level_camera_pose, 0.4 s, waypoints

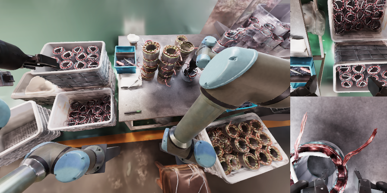R 415 678 559, 0 100 0, -84 0 -55, 48. L -388 330 282, -5 87 48, -99 0 -10, 88. Camera 1496, 5 90 43, 100 -5 0
R604669390500600500416500445048 L403582321495587548401500490088

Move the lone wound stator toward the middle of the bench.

R604681389500600500417500445048
